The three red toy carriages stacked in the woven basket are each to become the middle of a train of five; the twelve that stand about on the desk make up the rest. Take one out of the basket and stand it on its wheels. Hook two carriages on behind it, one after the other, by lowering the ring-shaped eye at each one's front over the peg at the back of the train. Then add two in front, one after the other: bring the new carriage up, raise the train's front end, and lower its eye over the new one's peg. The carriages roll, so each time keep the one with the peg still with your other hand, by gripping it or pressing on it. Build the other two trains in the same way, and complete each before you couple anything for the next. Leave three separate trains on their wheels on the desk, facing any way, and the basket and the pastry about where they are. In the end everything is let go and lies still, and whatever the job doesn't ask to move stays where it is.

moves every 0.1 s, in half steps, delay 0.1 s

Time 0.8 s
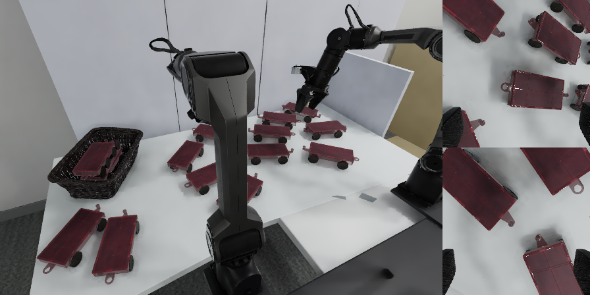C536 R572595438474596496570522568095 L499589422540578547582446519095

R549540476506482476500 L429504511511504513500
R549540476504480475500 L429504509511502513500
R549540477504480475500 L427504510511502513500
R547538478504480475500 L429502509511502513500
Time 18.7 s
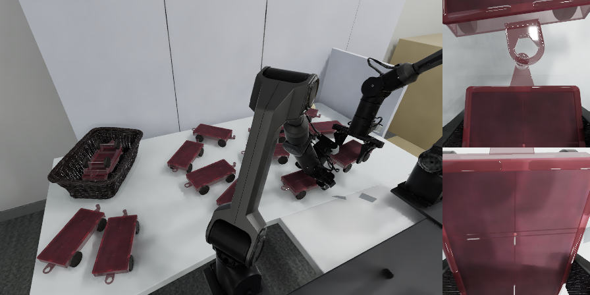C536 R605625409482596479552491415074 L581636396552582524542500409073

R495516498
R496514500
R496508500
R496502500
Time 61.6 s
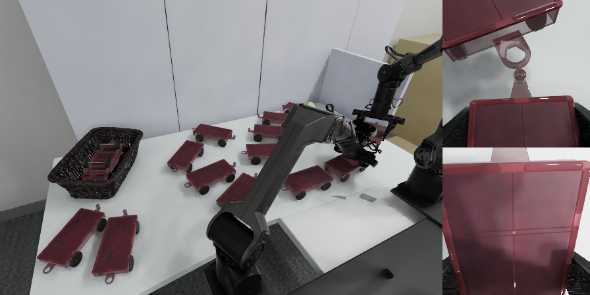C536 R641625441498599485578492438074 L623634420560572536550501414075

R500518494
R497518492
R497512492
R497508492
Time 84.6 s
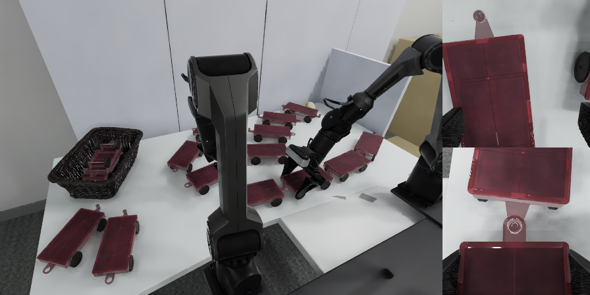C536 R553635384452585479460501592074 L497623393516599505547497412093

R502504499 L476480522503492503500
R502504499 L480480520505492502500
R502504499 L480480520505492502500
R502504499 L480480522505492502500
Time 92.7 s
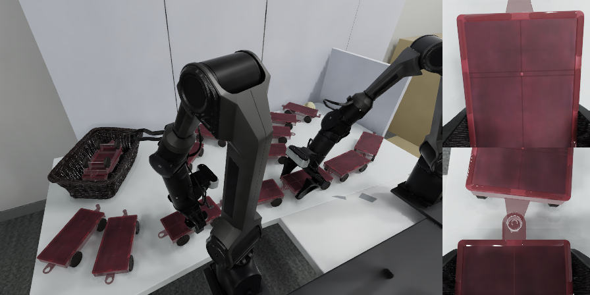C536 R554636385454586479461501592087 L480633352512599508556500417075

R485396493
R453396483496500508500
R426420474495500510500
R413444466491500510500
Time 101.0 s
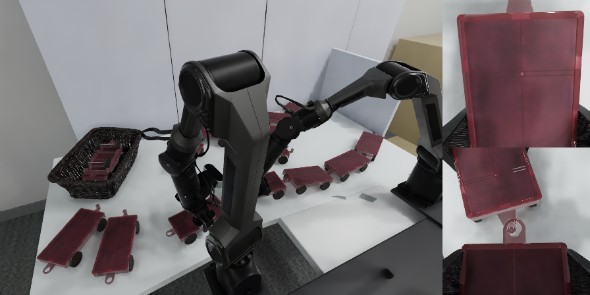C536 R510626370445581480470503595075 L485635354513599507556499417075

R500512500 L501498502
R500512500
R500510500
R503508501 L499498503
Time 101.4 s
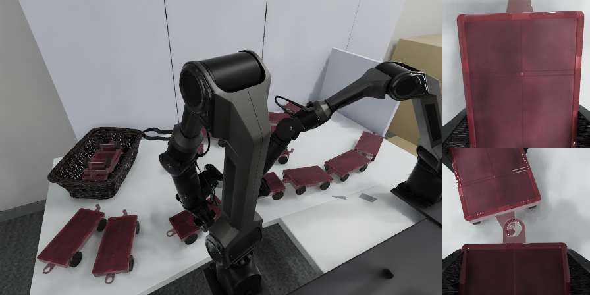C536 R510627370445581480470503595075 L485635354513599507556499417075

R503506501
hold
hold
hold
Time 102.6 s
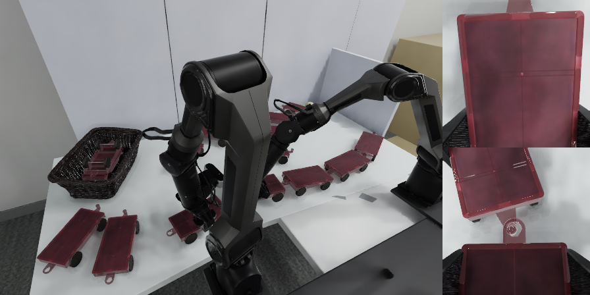C536 R510629370445581481471503596075 L485634354513599508556499417075

R500504494
R500504494
R500508494
R500510494
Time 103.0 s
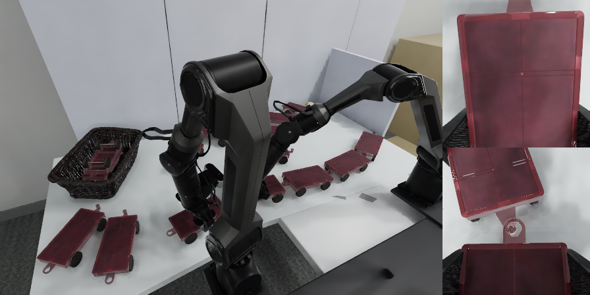C536 R510630370445581481471503596075 L485634354513599508556499417075

R499510496
R500508496
R500514496 L500502500
R501518497 L502504499
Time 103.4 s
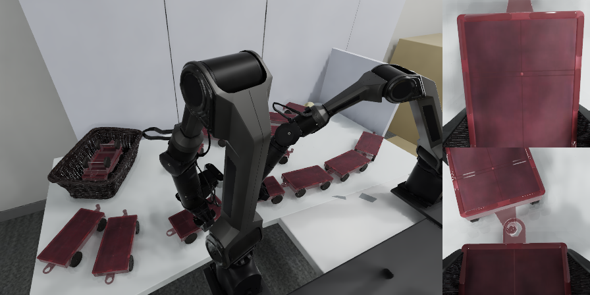C536 R510631370445581481471503596075 L485634354512599508556500417075

R501518497 L502506499
R504518499 L501506497
R502516499 L501504497
R500510500 L501504497
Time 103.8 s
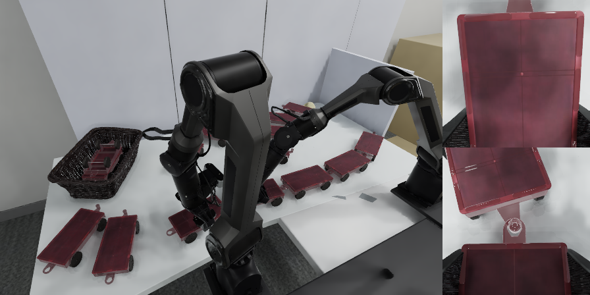C536 R510633369445581481471503596075 L485634355512599509556500417075

R502506499 L501504497
R502506499 L501504497
R502506499 L501504497
R502506499 L501502497
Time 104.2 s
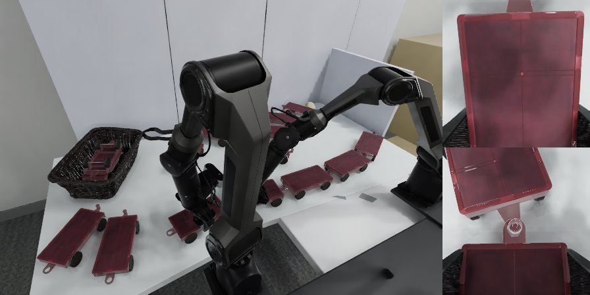C536 R510633369445581481471503596075 L485635355512599508557500418075

R502506499
R503506501
R502506499
R502506499
R502506499
R503504501
R503504501
R502504499
R502502499501500497520 L501500497500500500520
R502500499499500498520 L501498497500500500520
R503452503500500500514 L498450501500500500511
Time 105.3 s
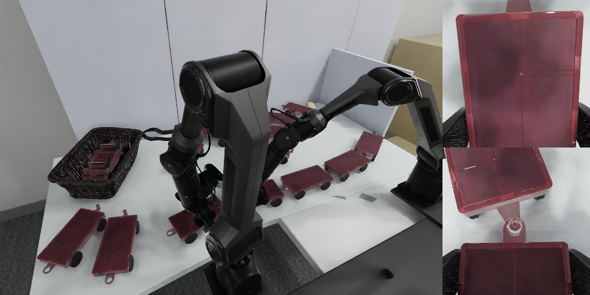C536 R510635369445581481471503596086 L485635354512599508556500417086

R502402506 L493404505
R511406530499500496500 L477394517502492499500
R518426553500502494500 L464406524502484499500
R525454572500502489500 L456420531504480500500
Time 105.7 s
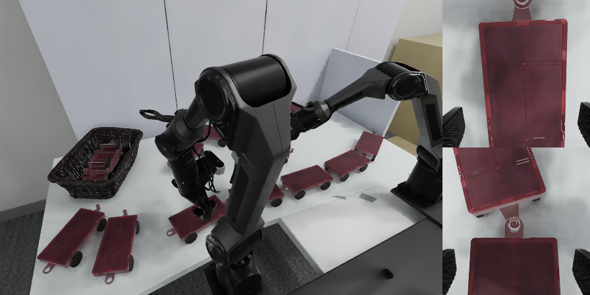C536 R512627371448583481470503595094 L483623356513599509556500417093

R522468558501502491500 L464440524504484500500
R519470553501502491500 L464446524504484500500
R519470553502502493500 L462446525504484500500
R522470558501502491500 L454446530506480500500
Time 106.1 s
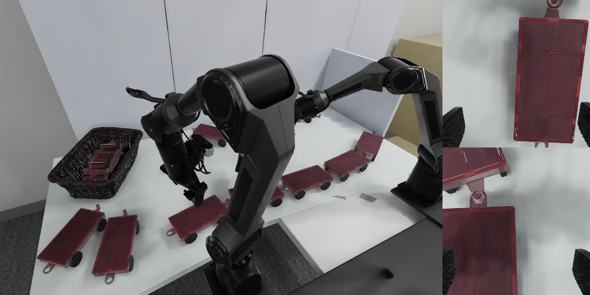C536 R516625382454587481472506596094 L477614361513598512563501423093

R524470564503502490500 L450450533506480498500
R528470571505504490500 L442466539508476497500
R532470574506506487500 L434478546509472497500
R535470577506506487500 L427484550509470497500
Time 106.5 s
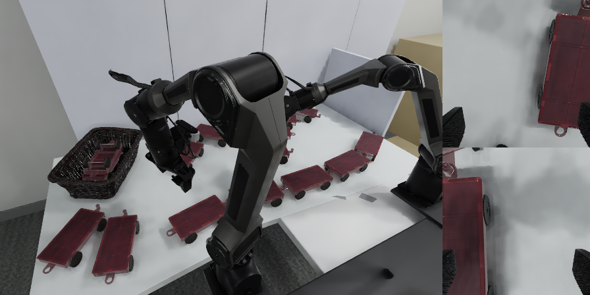C536 R521625392460590483475507597094 L469608366512598516571503429093

R525470557503506490500 L444488540508476497500
R527472556505508490500 L442488539509476497500
R532472563506510487500 L434488541511474496500
R537472572505510485500 L422488548512470498500
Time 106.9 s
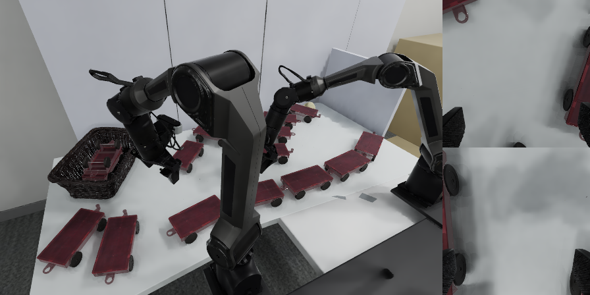C536 R526624402467593486479507598094 L459608372512597521579504439093

R528472558505508490500 L440488539510476498500
R530474559507510489500 L439488537510478498500
R536478561506512487500 L430486541512476498500
R540478566506514483500 L419486545514472497500
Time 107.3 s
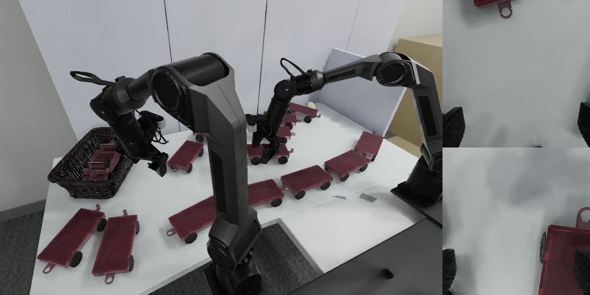C536 R531623413473596490484506599094 L448608378511596526586504449093

R531480555506510487500 L439486536512476498500
R531484548506510487500 L440486533512478498500
R529486543504510488500 L432484536511476496500
R529486545504512488500 L419484541513474495500
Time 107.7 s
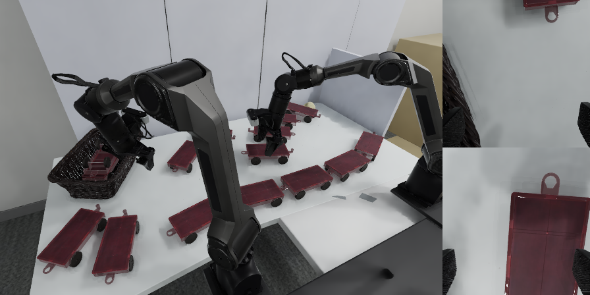C536 R537622421480598494490504599094 L438608384509594532591505460093

R523486534505510490500 L439484531511478496500
R519486529504508492500 L446484526511480496500
R515486524504506494500 L444484527511480496500
R508484516503504497500 L429482533514478497500
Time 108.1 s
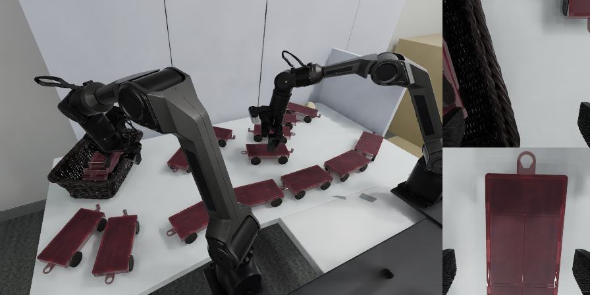C536 R540622427485599496494503600094 L427608389507592537595505470093

R506484511 L421482534516474496500
R503486508 L416482533515474494500
R502486506 L439482525511480496500
R502486506 L446484520511482496500
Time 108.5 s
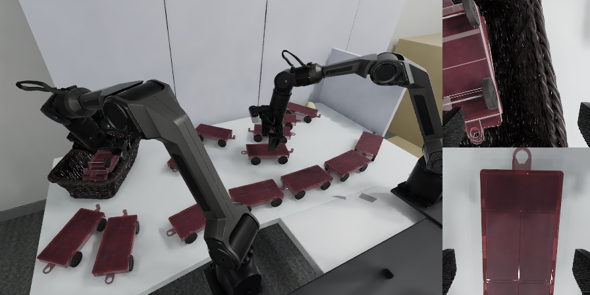C536 R541622427486599497494502600094 L414609394504590544598504483093

R502486506 L448486521511484496500
R501488504 L459486517510486498500
R501490502 L462488514510488498500
R499492503 L464486513508488499500
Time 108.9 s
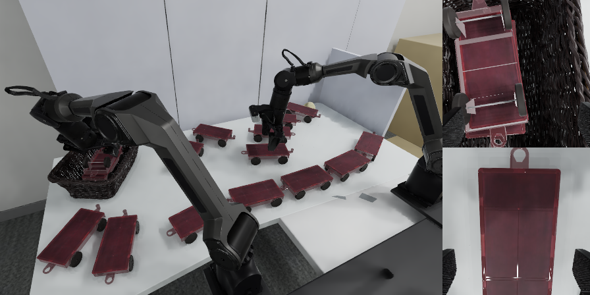C536 R541621428486599497495502600094 L407610397502588547599503490093

R498492501 L464486513508488499500
R498494501 L470486511508490499500
R500496500 L474484510508492499500
L476484509506492500500
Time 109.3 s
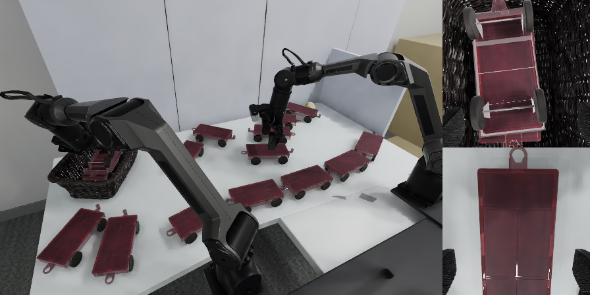C536 R541621428486599498495502600094 L402611398501587550600503494093

L479482508506492500500
L481482505506492500500
L479482506506492500500
L481482505506494500500
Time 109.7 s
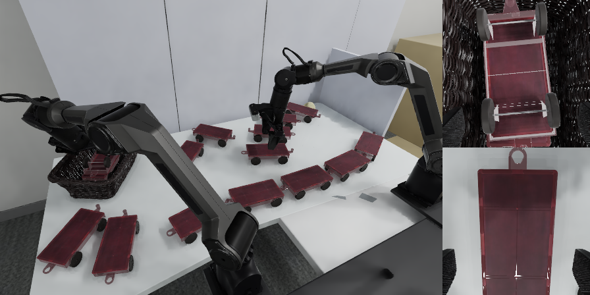C536 R541620428486599498495502600094 L399612399500586551600502497093

L487482505506494500500
L492480503504496500500
L495478504
L494480502
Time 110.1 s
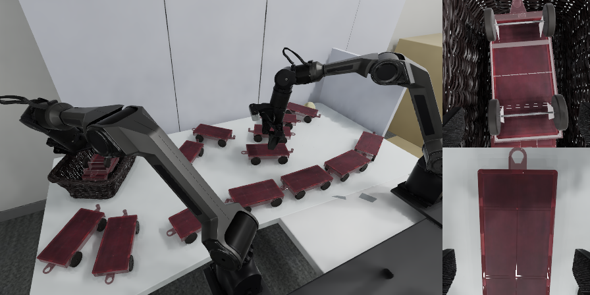C536 R541620428486599498495502600094 L398612400500586552600502498093

L494480502
L494482502
L496486501
L498490501
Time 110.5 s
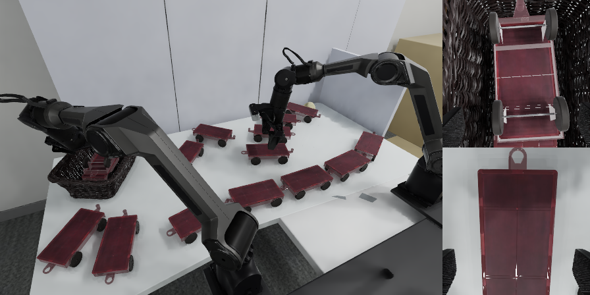C536 R541620428486599498495502600094 L397610400499585552600502499093

L500496500
L500496500
hold
hold
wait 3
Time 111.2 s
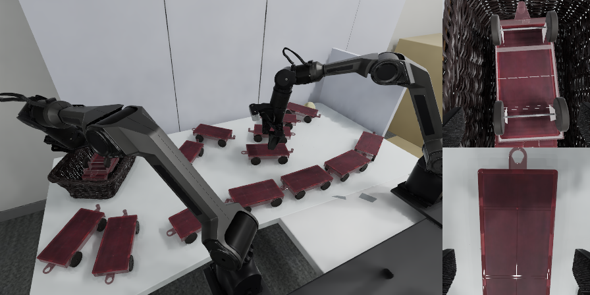C536 R541620428486599498495502600094 L397610400499585553600502500093

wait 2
R501524502 L505504530497498499500
R503550503 L509508559496496500500
R502560506 L512514568496494500500
R498562507 L516538556495498498500
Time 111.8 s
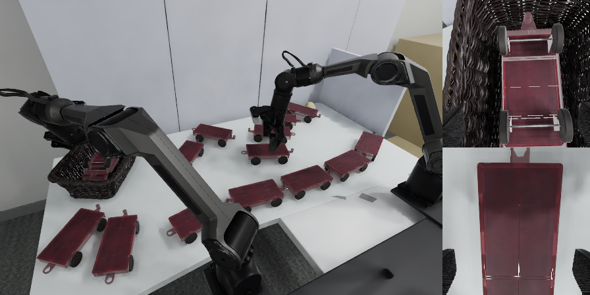C536 R542624428487599497496502600094 L397608404496585553600503502093

R496560506500500500500 L513556534492502496500
R495554504 L504566516492502496500
R494552502 L495570504
R494536502 L492562503
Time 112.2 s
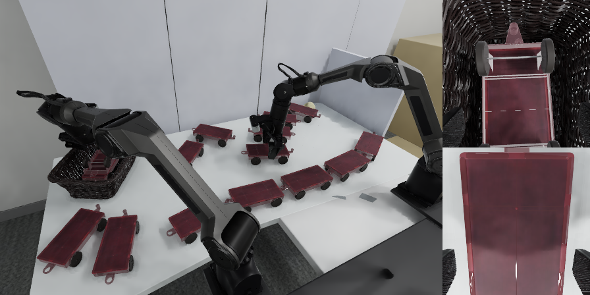C536 R542632428488599497496502600094 L400615410500586551600499501093

R494522502 L495560504
R494514502 L499544503
R496510501 L501530502
R496508501501500502468 L501518504
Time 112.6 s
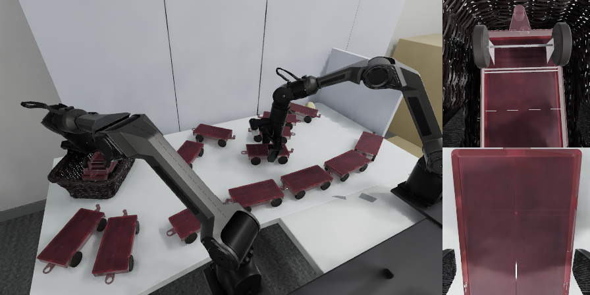C536 R542634428487599498496502600094 L399622410499587550600500502093

R498504501501500502468 L501514504
R498502501500500500482 L501514504
R498498501500500500489 L501514504
R500480500500500500489 L501514504
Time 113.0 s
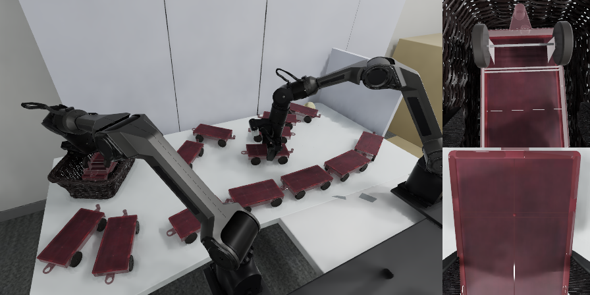C536 R542635428487599498496502600074 L399622410499587550600500502093

R500460500500500500489 L503512501
R504440505500506500490 L503506501
R506422511501510502490
R517422523501524504490
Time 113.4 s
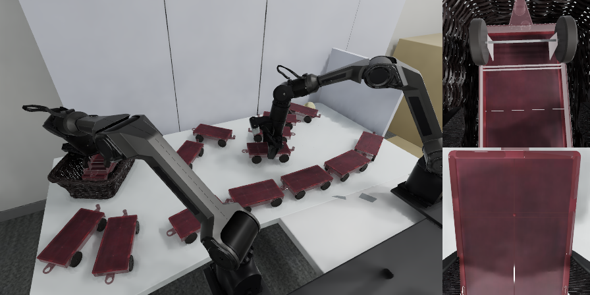C536 R543631428488599497497502600074 L399624410499587549600500502093

R531432533501536502490
R542446540501544502490
R549458541500548500490
R553474540498550501490
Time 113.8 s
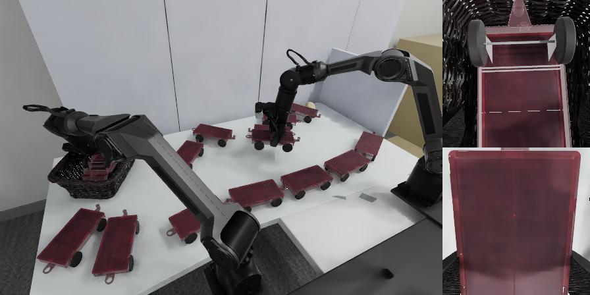C536 R547622434486599500515502599074 L399624410499587549600500502093

R553484540498550501490
R553488538500550500490
R551488541503550501490
R548488542503550503490
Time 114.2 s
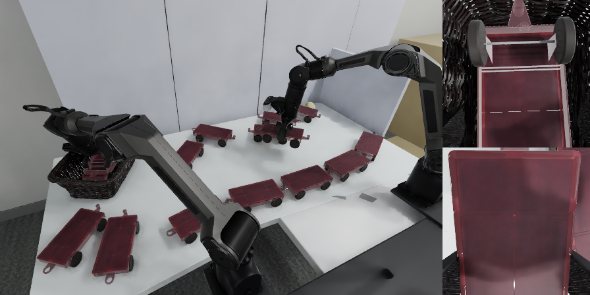C536 R557621439489599502542503591074 L399624410499587549600500502093

R548488544503552503490
R548488544503552503490
R548488542503552503490
R549488541503550503490
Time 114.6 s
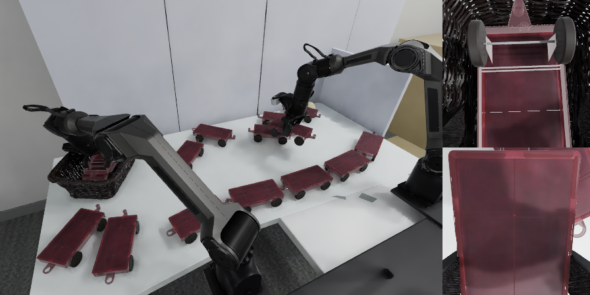C536 R566620446491599505566502575074 L399624410499587549600500502093

R549488541503550503490
R551488541503550503490
R551488541503550503490
R553490540503552503490
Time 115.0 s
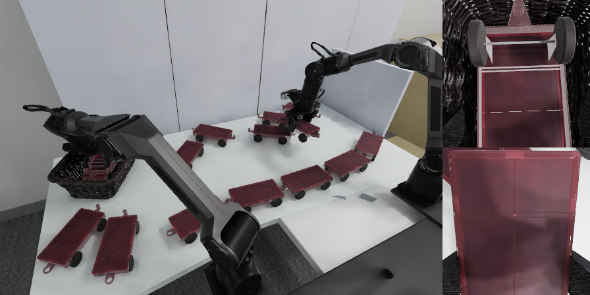C536 R575620452493599508584502554074 L399624410499587549600500502093

R553490540503552503490
R553490538503550503490
R553488538505550502490
R554488537505550502490
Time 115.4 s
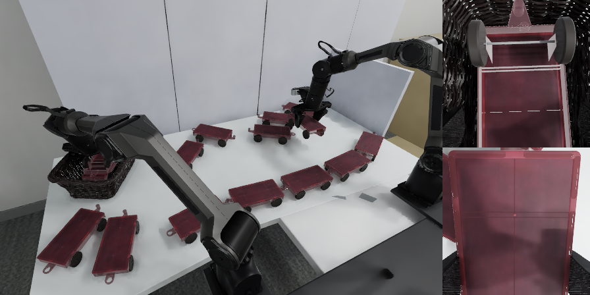C536 R584620457495599509596502528074 L399624410499587549600500502093

R554488537505550502490
R556490535503550501490
R556490535503550501490
R557490534503550501490
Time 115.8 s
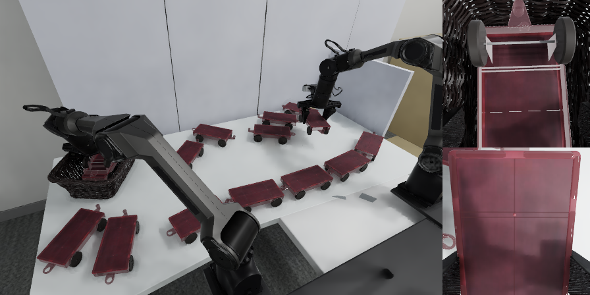C536 R593620463498599511600502501074 L399624410499587549600500502093

R559490532503552501490
R558488530503552501490
R560488529502550499490
R560488529502550499490
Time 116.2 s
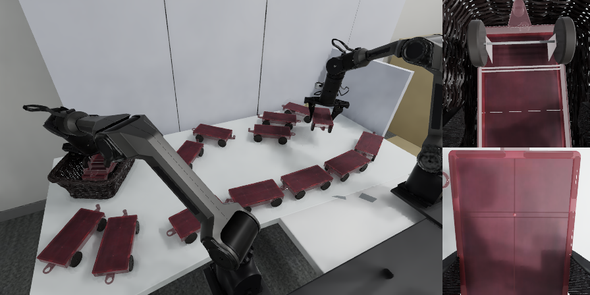C536 R602620468501599512596502473074 L399624410499587549600500502093

R560488529502550499490
R560488529502552499490
R560492529502552499490
R559506527500550500490
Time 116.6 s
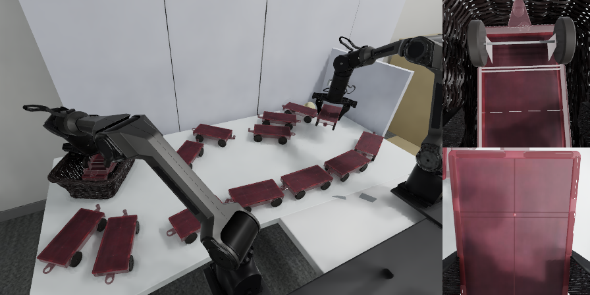C536 R612620473504599512585503447074 L399624410499587549600500502093

R558518525500548500490
R553528523499546498490
R549532522499542498490
R533522520502528499490
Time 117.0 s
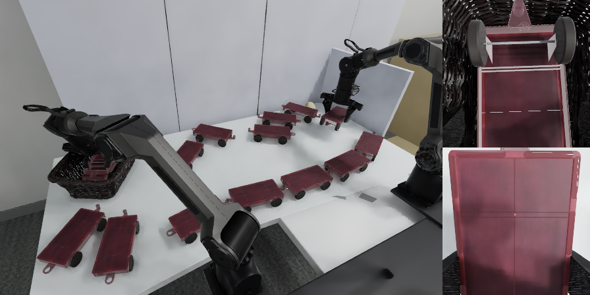C536 R622624475508599508568501426074 L399624410499587549600500502093

R520522518504518500490
R510524515504512500490
R507526512504508499490
R507528506
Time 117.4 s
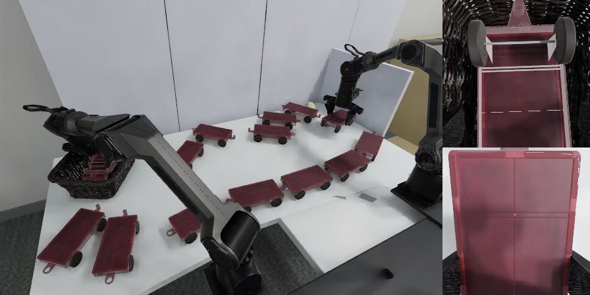C536 R625628477508599508560502420074 L399624410499587549600500502093

R506524504
R503520503
R503518503
R503518503
